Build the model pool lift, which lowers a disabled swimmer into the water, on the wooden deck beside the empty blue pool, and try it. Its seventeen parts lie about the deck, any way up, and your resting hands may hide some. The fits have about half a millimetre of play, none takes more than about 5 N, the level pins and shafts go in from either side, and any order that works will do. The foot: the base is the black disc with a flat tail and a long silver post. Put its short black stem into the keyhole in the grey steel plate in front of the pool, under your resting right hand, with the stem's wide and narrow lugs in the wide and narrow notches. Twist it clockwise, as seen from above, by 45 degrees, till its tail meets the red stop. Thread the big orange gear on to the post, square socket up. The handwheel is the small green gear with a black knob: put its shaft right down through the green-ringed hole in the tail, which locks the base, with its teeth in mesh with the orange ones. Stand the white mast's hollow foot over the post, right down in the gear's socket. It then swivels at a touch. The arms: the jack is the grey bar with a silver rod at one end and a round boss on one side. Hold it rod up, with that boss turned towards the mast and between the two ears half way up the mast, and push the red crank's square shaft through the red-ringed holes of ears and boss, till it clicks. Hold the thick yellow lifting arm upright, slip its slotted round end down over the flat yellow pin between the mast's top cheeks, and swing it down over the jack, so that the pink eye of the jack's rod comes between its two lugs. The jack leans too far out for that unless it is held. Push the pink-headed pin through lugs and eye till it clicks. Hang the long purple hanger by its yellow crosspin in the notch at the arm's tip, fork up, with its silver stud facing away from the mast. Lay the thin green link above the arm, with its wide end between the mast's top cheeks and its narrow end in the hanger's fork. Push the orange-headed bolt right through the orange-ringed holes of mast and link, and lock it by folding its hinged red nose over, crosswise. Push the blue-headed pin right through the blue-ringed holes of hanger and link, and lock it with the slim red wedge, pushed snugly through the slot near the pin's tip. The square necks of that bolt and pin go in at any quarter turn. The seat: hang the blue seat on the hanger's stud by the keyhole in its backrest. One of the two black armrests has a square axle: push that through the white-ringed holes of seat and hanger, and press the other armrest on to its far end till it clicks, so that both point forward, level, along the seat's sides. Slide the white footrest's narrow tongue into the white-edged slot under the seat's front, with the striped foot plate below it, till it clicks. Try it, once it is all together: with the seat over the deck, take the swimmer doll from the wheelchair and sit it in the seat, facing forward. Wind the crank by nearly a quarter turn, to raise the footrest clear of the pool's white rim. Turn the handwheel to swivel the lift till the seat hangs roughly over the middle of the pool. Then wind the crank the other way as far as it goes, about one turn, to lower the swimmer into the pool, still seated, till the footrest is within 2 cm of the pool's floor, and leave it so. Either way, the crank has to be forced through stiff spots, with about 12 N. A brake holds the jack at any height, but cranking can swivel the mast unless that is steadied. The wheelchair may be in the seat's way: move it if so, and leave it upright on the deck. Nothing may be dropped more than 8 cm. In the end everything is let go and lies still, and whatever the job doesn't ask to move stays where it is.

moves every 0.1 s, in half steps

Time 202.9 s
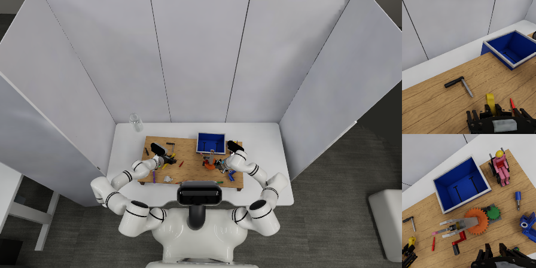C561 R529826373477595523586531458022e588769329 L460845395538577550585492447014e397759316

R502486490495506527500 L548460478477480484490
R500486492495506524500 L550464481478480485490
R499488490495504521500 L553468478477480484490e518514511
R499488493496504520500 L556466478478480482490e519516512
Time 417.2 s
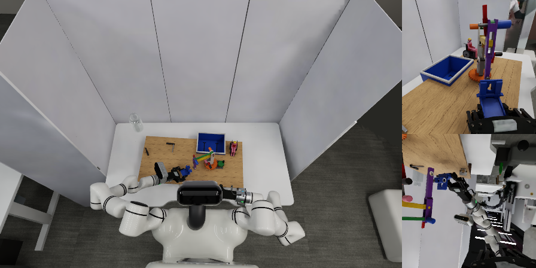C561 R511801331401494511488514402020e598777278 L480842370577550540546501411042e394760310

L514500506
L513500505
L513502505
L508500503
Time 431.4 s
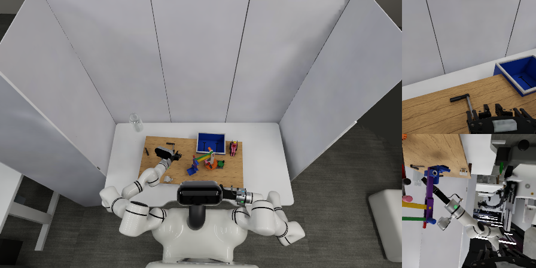C561 R511801331401494511488514402020e598777278 L464840404525563574595500468018e405773309

L485522522502482496500
L483522526503482497500
L484522523503484497500
L491516519503486497500
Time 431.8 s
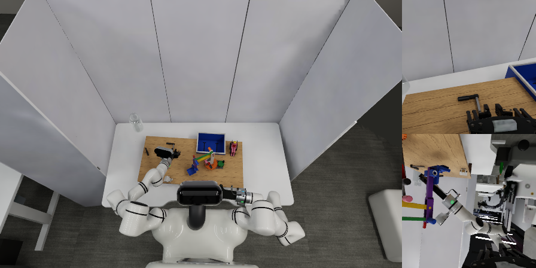C561 R511801331401494511488514402020e598777278 L460844409517560578598499480018e411778307

L491512511501492499500
L496510507499494499500
L490510510500492500500
L494508511501492499500
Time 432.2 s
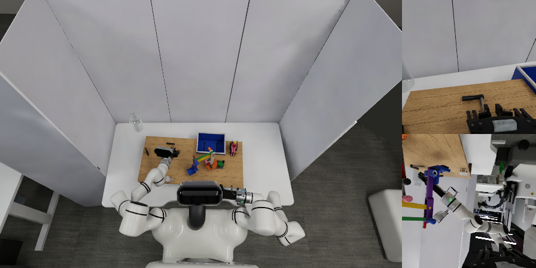C561 R511801331401494511488514402020e598777278 L459846411513560579599498485018e415781307

L497508508501494499500
L494508508501494499500
L493508507
L493508507500494500500
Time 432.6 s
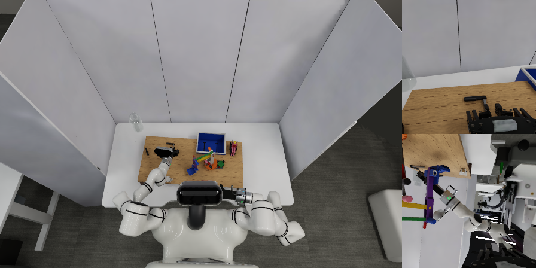C561 R511801331401494511488514402020e598777278 L458847413511559580599498489018e417782307

L496506504
hold
hold
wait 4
L498510513
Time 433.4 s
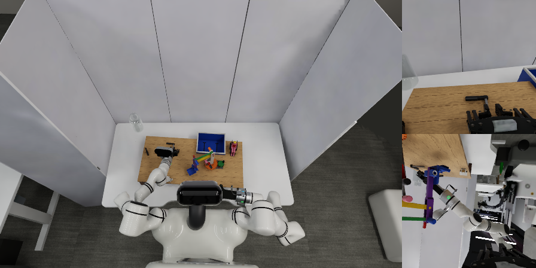C561 R511801331401494511488514402020e598777278 L457848413509559580600498490018e419783307

L499518523
L503514521
L508508517
L507508516
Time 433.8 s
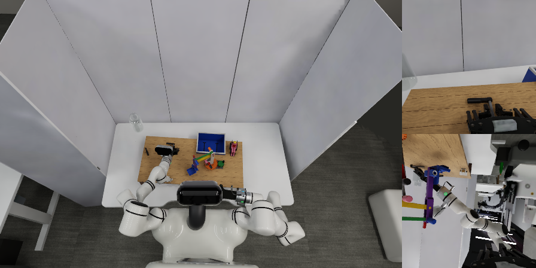C561 R511801331401494511488514402020e598777278 L457852417509559580600498491018e422782310

L505508514
L507504510
L504504507
L505506509e501492516
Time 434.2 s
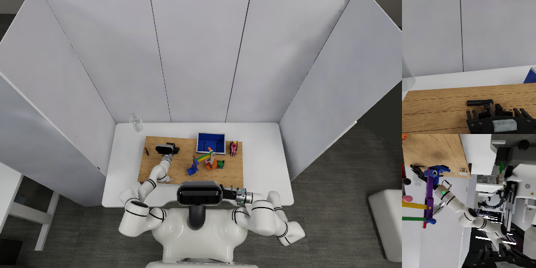C561 R511801331401494511488514402020e598777278 L458853419509559580600497491018e423782312

L504506510e501492518
L501502510501502501490
L501502507500500500490
L503502503500500500486
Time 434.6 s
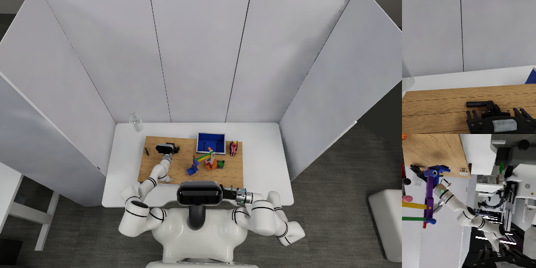C561 R511801331401494511488514402020e598777278 L458854421509559580600498491006e424781314

L504500502500502500492
L500502500500502500495
L499500501500500500495
L499500499500500500495
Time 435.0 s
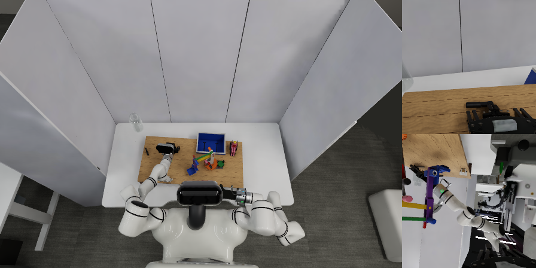C561 R511801331401494511488514402020e598777278 L458854421509559580599498490005e424781315

hold
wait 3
R508498506516496499500 L501470499
R517498512530494497500 L501440499499500499495
R516500515531492495500 L504432493497500491495
